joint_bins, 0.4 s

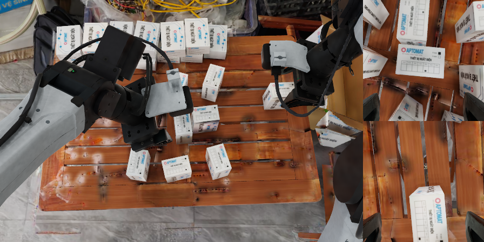R joints -4 128 114 -85 -20 -98, 404 -197 95, -11 36 -93, 99 7 -9, 77. L joints -21 92 65 -45 24 47, 302 44 107, 13 -48 -87, -95 -32 3, 77. Camera 100 -15 703, 32 3 -95, 10 -99 0

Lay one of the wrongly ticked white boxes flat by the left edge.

128 128 128 128 128 128 201 127 133 128 130 130 133 201
